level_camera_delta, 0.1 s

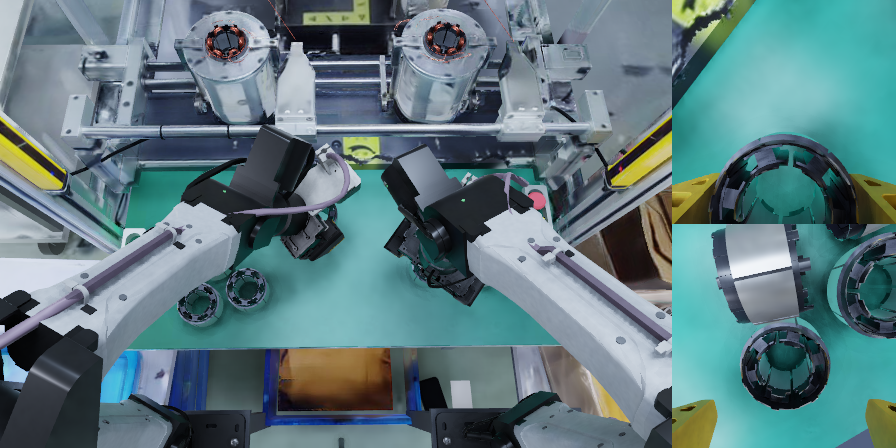R 140 642 182, 11 99 13, 80 -1 -59, 77. L -28 652 257, 39 86 32, 60 3 -80, 60. Camera 722, 0 94 35, 100 0 0

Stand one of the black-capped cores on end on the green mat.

R500500500500500500499 L498511498497500498459
